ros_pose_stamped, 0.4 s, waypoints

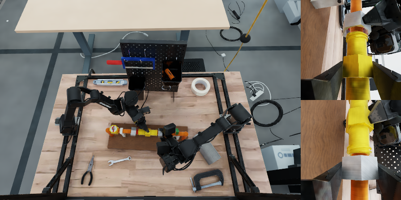R -52 -63 112, 70 52 -49, 59 -3 80, 42. L -42 10 114, -79 -60 -13, -17 1 99, 37. Camera -314 -31 1029, 45 2 -89, 0 -100 -3
right_pose: {position: {x: -0.0522, y: -0.0626, z: 0.1116}, orientation: {x: 0.529, y: 0.683, z: 0.485, w: 0.134}}
right_gripper: {position: 0.0419}
left_pose: {position: {x: -0.0417, y: 0.0099, z: 0.1137}, orientation: {x: 0.656, y: -0.368, z: -0.259, w: 0.606}}
left_gripper: {position: 0.0371}

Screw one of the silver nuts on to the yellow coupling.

right_pose: {position: {x: -0.0526, y: -0.0573, z: 0.1115}, orientation: {x: 0.440, y: 0.658, z: 0.557, w: 0.253}}
right_gripper: {position: 0.0294}
left_pose: {position: {x: -0.0440, y: 0.0114, z: 0.1129}, orientation: {x: 0.656, y: -0.370, z: -0.265, w: 0.603}}
left_gripper: {position: 0.0192}
